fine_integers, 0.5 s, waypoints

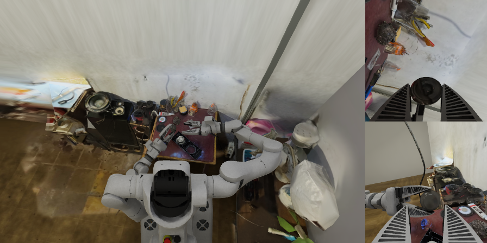R 472 -56 200, 12 96 -26, 98 -16 -14, 67. L 487 34 166, 80 -58 16, 12 41 90, 60. Camera -187 -36 1349, 53 0 -85, 0 -100 1
47216,-5625,19960,-15768,-11926,-10593,6690,48712,3395,16556,11140,8940,4348,5987

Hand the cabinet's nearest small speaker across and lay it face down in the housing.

47211,-5626,19953,-15756,-11933,-10586,6826,48065,2699,17090,10308,9103,3915,5456
